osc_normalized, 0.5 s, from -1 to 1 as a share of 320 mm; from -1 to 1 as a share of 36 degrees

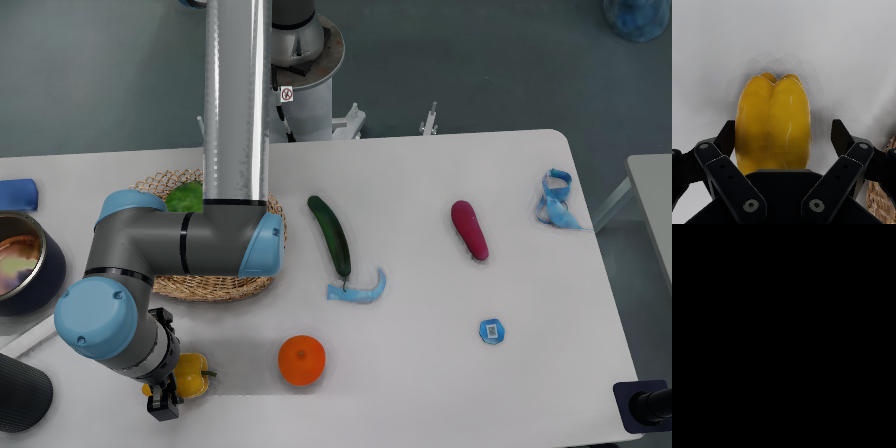R 724 166 30, -1 -1 -100, -82 -58 1, 88. Camera 778 459 856, -42 -19 -89, -41 91 0

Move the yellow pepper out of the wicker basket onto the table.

[-0.002, -0.001, 0.075, 0.000, 0.000, 0.000, -1.00]
